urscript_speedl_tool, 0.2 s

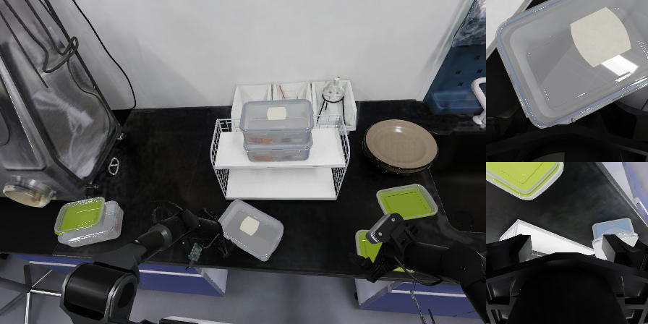R 220 652 218, -42 77 48, -77 -3 -63, 86. L -158 780 317, 37 90 23, 50 1 -86, 82. Camera 813, -10 79 61, 99 13 0

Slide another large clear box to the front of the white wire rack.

speedl(in_tool([0.000, 0.000, 0.000, 0.00, 0.00, 0.00]), a=5) # right
rq_move(0) # right
speedl(in_tool([0.030, 0.038, 0.015, 0.10, -0.03, -0.10]), a=5) # left
rq_move(14) # left
